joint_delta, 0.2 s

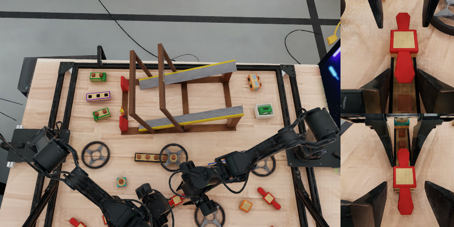R joints 20 112 55 12 -5 -5, -170 -23 45, -32 63 -71, 90 44 -1, 47. L joints -38 128 77 -15 -40 -56, -199 33 11, 32 -63 -71, -89 -45 0, 31. Camera -289 24 1029, 40 0 -92, 2 -100 1

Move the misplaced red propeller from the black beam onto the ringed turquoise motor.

R501515508506501501499 L500500500500500500481
